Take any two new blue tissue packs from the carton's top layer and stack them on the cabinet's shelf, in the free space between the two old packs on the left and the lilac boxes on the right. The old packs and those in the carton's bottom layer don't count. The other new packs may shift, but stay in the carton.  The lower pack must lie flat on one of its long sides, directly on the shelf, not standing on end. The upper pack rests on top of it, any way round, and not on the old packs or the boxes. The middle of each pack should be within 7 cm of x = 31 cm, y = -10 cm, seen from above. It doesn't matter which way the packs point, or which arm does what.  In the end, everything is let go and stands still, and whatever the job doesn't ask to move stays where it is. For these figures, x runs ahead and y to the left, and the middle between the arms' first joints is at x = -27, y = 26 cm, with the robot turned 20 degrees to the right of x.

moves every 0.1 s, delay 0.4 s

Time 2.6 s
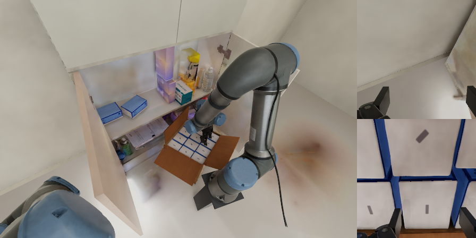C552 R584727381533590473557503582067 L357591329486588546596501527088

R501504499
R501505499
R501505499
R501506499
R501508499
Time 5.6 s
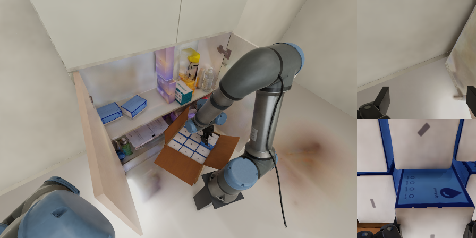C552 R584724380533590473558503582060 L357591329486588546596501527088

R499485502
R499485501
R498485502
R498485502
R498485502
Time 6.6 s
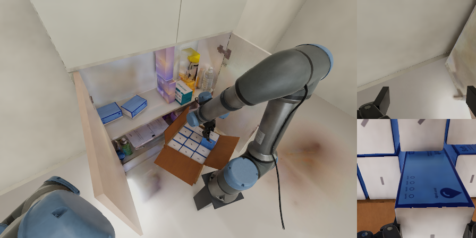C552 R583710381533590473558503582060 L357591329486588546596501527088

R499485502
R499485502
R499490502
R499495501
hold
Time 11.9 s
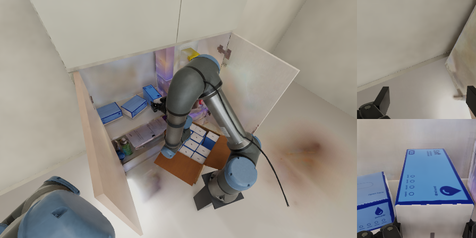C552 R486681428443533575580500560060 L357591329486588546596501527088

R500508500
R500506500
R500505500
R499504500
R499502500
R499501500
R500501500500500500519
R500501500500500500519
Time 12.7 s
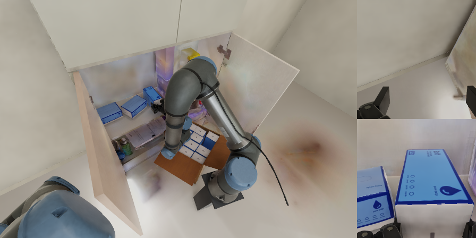C552 R486684428443533575580500560060 L357591329486588546596501527088

R500500501500500500519
R500500501500500500513
R502499498
R503498496
R503498496
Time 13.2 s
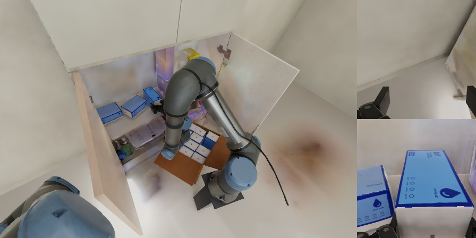C552 R486684428443533575580500560078 L357591329486588546596501527088

R502497497
R502497497
R503497496
R503497497
R503497497
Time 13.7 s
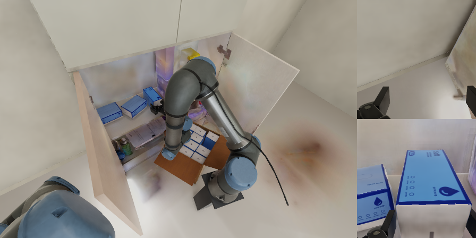C552 R487684427443533575580500560079 L357591329486588546596501527088

R502497498
R501498498
R503494496
R504491494
R504492495
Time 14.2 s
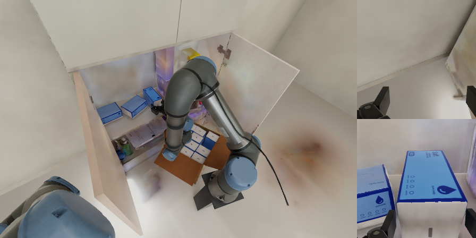C552 R488683425443533575580500560079 L357591329486588546596501527088

R501496498
hold
hold
hold
hold
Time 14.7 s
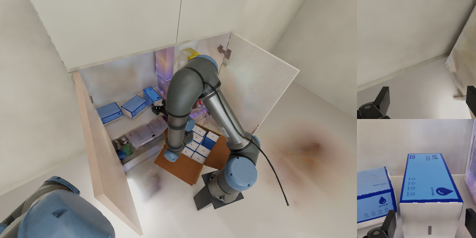C552 R489681424443533575580500560079 L357591329486588546596501527088

R500500500499500499500
R501500499498499497500
R501500498497498494500
R503500496496497491500
R505500494495496488500
R509501492493496486500
R513502489491495485500
R518504485490495484500
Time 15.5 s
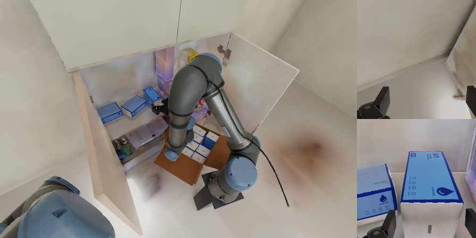C552 R489681423444539573578497562079 L357591329486588546596501527088

R523505480489494484500
R528506476489494484500
R532507473488494484500
R535508470488494484500
R537508468488494485500
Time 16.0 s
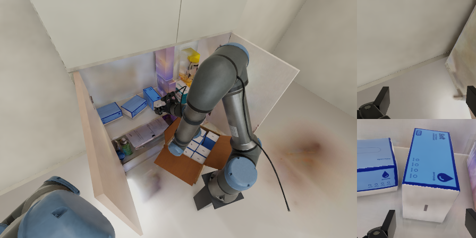C552 R496682417450561562572488569079 L357591329486588546596501527088

R538508467488494487500
R537508468489495488500
R533508470490496490500
R528507474492497492500
R522505480494498494500
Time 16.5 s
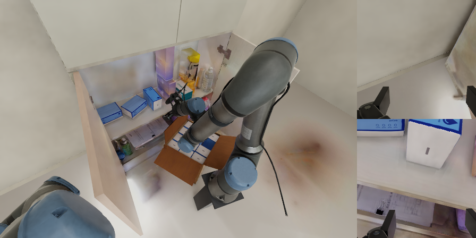C552 R511686403463582544561486578079 L357591329486588546596501527088

R514503487496498496500
R506501494
R501501499
hold
hold
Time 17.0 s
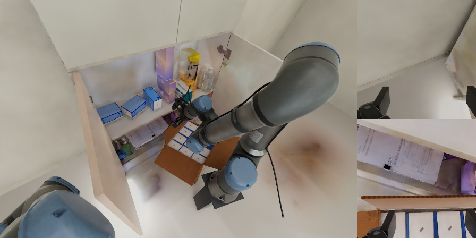C552 R523689392472590532556489582079 L357591329486588546596501527088

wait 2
R505506499499500498500
R518523495494501492500
R539545487487502483500
R558561478481502475500
R573565468476502471500
R581561459474502470500
R582550452472503472500
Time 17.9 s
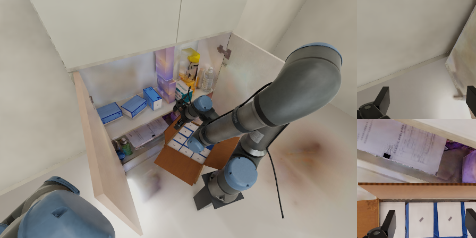C552 R529696390480595525556490582079 L357591329486588546596501527088

R573536451474503475500
R558523458478503481500
R537512472486501488500
R517505487494500495500
R505501496
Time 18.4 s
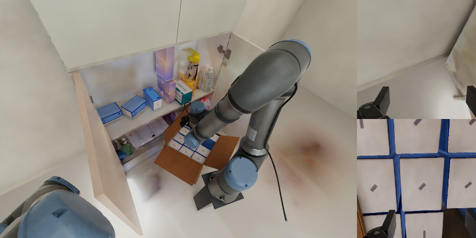C552 R563721372524596485556499583079 L357591329486588546596501527088

hold
hold
hold
hold
R501504501500500500489
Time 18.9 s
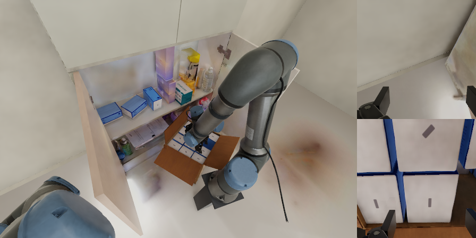C552 R573724365533591474557503582079 L357591329486588546596501527088

R501508501500500500489
R502512501499500500490
R502512501
R501510501
R500507500
R500505500
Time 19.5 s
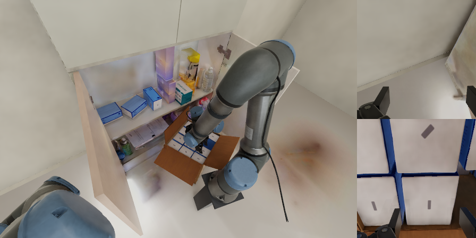C552 R573726365533591474557503582068 L357591329486588546596501527088

R500505500
R501505500
R501505501
R502505502
R502505503
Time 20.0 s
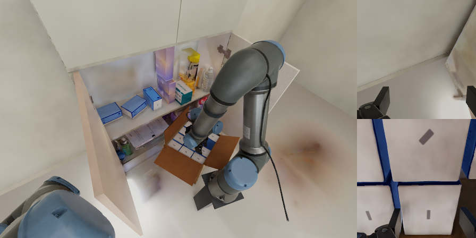C552 R573729365533590473557504582068 L357591329486588546596501527088

R502508502
R501511501
R501513500
R501512499
R501509499
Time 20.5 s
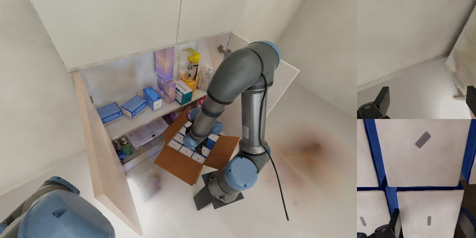C552 R574732366533590473557504582068 L357591329486588546596501527088

R501506499
R501503500500500500460
R500502500500500500460
R500501500500500500460
R500498499500500499460
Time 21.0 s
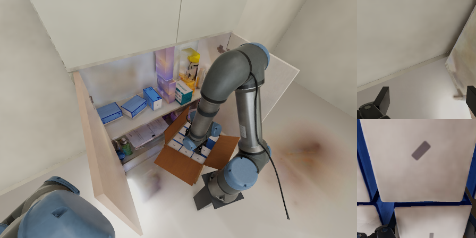C552 R574737366533590473557504582068 L357591329486588546596501527088

R500497500500500499460
R500493500500500500460
R499490501
R499487501
R499485501
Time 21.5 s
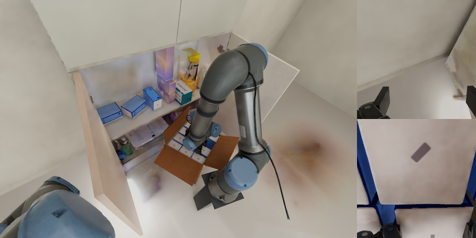C552 R574736365534590473557503582060 L357591329486588546596501527088

R499485501
R499485501
R499485501
R499485501
R499486502
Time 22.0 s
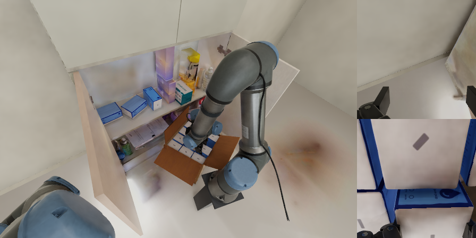C552 R574731366533590473557503582060 L357591329486588546596501527088

R498485502
R498485502
R499485501
R499486501
R499486502
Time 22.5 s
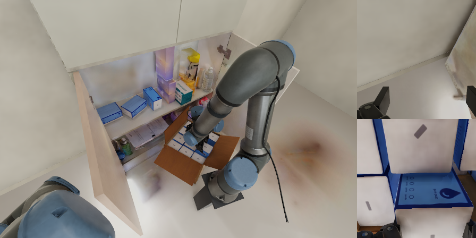C552 R574725366533590473557503582060 L357591329486588546596501527088

R498485502
R498485502
R498485501
R498485502
R499485502
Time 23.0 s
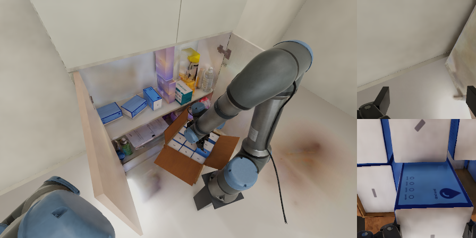C552 R573718367533590473557503582060 L357591329486588546596501527088

R499485502
R499485501
R498485502
R498485502
R498485502
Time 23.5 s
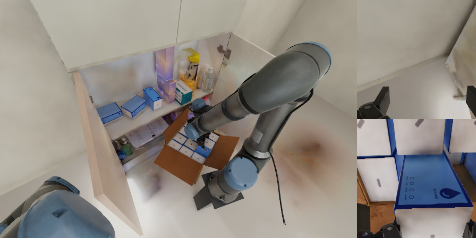C552 R573712367533590473557503582060 L357591329486588546596501527088

R499485501
R499485501
R499485501
R499490502
R499496501
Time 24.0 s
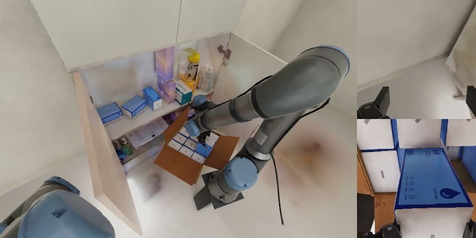C552 R573705368533590473557503582060 L357591329486588546596501527088

hold
hold
hold
hold
R497499502502500501490
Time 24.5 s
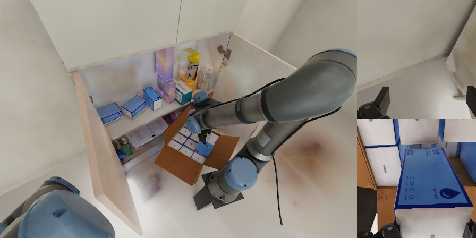C552 R572701368533591474557503582060 L357591329486588546596501527088

R488494509507500505490
R476486518515500512490
R464476526522500518490
R456465530527500523490
R451453531529500527490
R451443527529500530490
R455436521528500531490
R461434514525500530490
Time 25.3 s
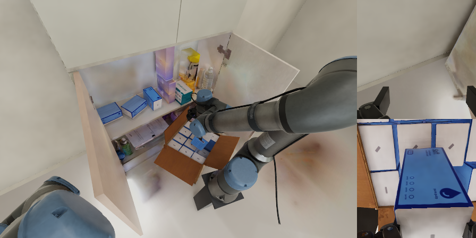C552 R563695375518598492557496582060 L357591329486588546596501527088

R470438508521499527490
R479449504516499521490
R488467501510499513490
R494485500505500506490
R499496500
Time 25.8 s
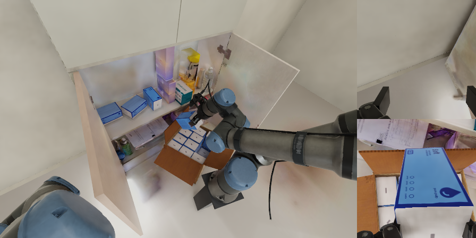C552 R543669385474590534561488578060 L357591329486588546596501527088

hold
hold
hold
hold
R498499502
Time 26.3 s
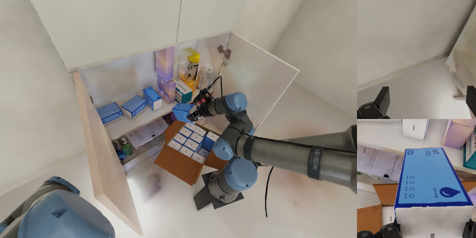C552 R539658386460580544562488577060 L357591329486588546596501527088

R493497506501501501490
R485493513503501503490
R477488521504502505490
R471485527505502506490
R465485532506503507490
R460486535508504508490
R455488538508504509490
R453490538508504510490
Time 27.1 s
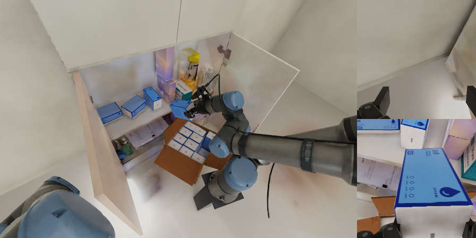C552 R533656391457577548564488576060 L357591329486588546596501527088

R453493538508504510490
R453498536508504511490
R455502535508504511490
R458507531508504512490
R462511527507505512490
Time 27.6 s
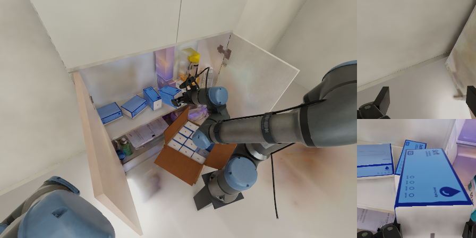C552 R512650409450563560570488570060 L357591329486588546596501527088

R466515523507504511490
R471517519506504510490
R477517515505503509490
R482517511504503509490
R487515508503502508490
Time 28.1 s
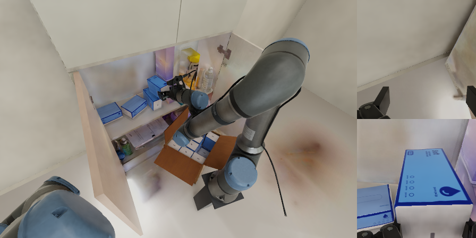C552 R496652421445547569576493565060 L357591329486588546596501527088

R491513505503502506490
R495507503501501503490
R497503501
hold
hold
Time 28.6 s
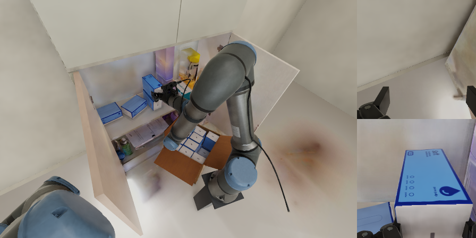C552 R487660427443533575579500561060 L357591329486588546596501527088

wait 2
R500503501
R500507500
R500509500
R500508500
R500505500
R500504500
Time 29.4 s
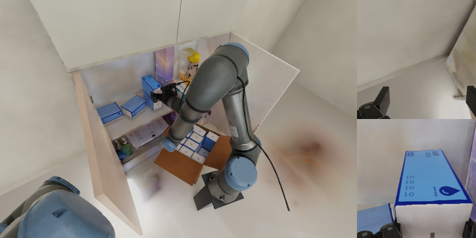C552 R486661428443532575580500560060 L357591329486588546596501527088

R500503500
R500503500
R500502500500500500519
R500502500500500500519
R500501500500500500519
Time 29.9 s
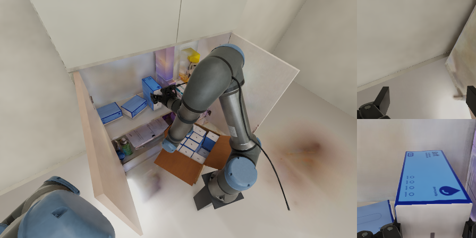C552 R486663428443532575580500560060 L357591329486588546596501527088

R500501500500500500513
R501500498
R502499497
R505498493
R507497491
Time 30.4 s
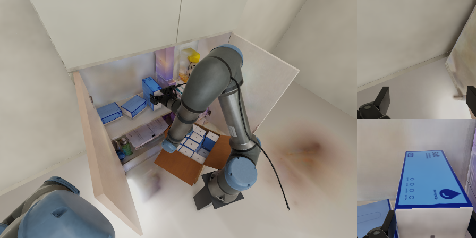C552 R486664428443532575580500560079 L357591329486588546596501527088

R509496489
R509496489
R509494489
R508495489
R505496493
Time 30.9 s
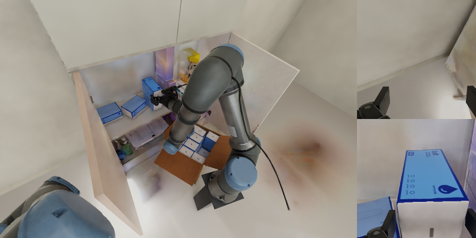C552 R488663425443532575580500560079 L357591329486588546596501527088

R505496493
R505495494
R505494493
R505494493
R507493491
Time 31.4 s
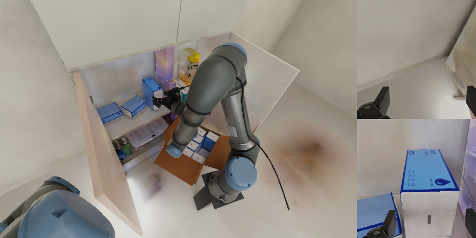C552 R491661421443532575580500560079 L357591329486588546596501527088

R508491490
R507490490
R506489491
R506489492
R504493495
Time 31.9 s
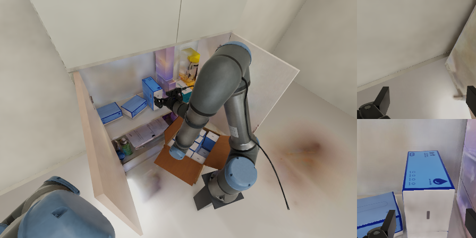C552 R494658417443532575580500560079 L357591329486588546596501527088

R502497498
hold
hold
hold
hold
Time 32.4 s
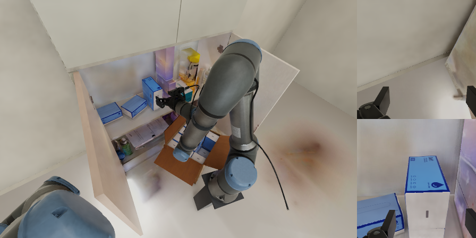C552 R496655414443532575580500560079 L357591329486588546596501527088

hold
hold
hold
hold
hold
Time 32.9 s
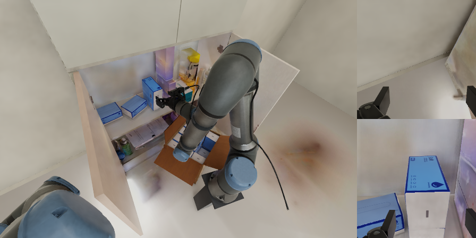C552 R496655414443532575580500560079 L357591329486588546596501527088

hold
hold
hold
